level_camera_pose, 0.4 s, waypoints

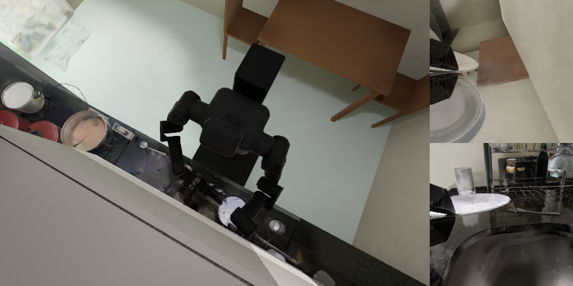R 38 1285 -58, 72 41 -56, -32 91 25, 3. L 177 992 -413, 44 -6 -89, -87 21 -45, 4. Camera 1357, 0 97 25, 100 0 0
R510821235572541444468591525003 L544748147544494411413521455004

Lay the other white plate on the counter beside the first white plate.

R487820250544542421487590541000 L537745170518470406405519476000
